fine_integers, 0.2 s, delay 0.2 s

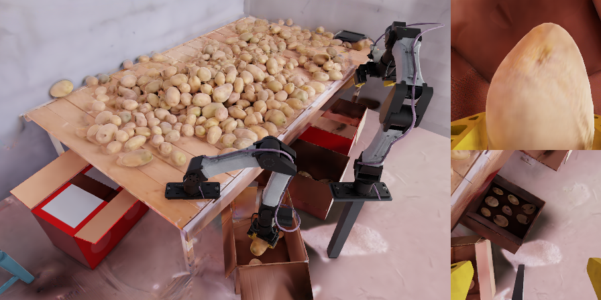R 269 -360 750, 44 -2 -90, -1 -100 2, 94. L -46 38 194, -1 -1 -100, -52 -86 1, 64. Camera -747 198 1325, 75 -1 -66, -1 -100 0
26897,-35982,75008,30398,-62,7118,9440,-4580,3770,19414,30163,-8407,-104,6352

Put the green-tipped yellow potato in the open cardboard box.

26890,-35980,75004,30401,-63,7114,9440,-4441,4067,19355,30286,-8425,-64,2182
